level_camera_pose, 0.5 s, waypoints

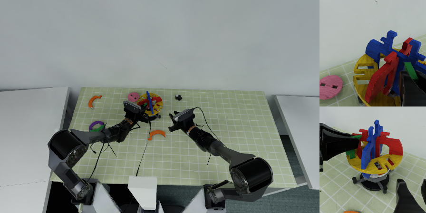R 85 770 465, -52 34 78, 83 0 55, 22. L -64 786 519, 48 26 84, 87 1 -50, 7. Camera 944, 2 83 55, 100 -2 0
R521693366448534578583500555022 L484696380548526584587501450007

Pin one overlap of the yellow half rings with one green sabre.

R521692366448534578583499556022 L483700380548527584587501450000
